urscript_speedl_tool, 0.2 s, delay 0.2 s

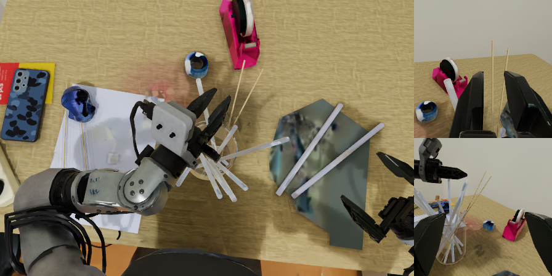R 247 437 31, -74 -10 66, 67 -6 74, 78. L 35 429 147, 60 6 79, 78 -21 -58, 20. Camera 701, 4 98 20, 100 -4 0

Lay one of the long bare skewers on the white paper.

speedl(in_tool([-0.001, -0.002, 0.001, 0.00, 0.00, 0.00]), a=5) # right
rq_move(10) # right
speedl(in_tool([0.000, 0.000, 0.000, 0.00, 0.00, 0.00]), a=5) # left
rq_move(195) # left
